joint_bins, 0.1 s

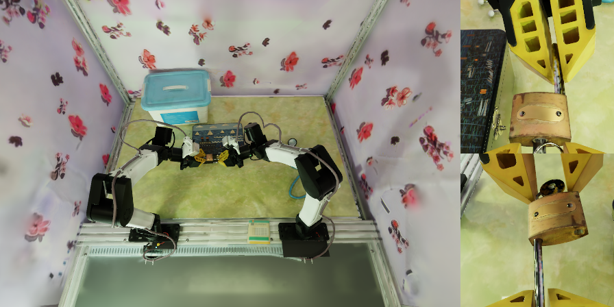R joints 32 102 58 0 -61 -28, 268 34 137, -17 93 -34, 97 10 -21, 4. L joints -10 82 47 -23 60 58, 273 105 152, 9 -90 -43, -100 -9 -4, 18. Camera -165 -3 950, 50 -1 -87, -1 -100 0

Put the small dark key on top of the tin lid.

127 127 128 127 127 127 0 131 130 132 118 131 135 33
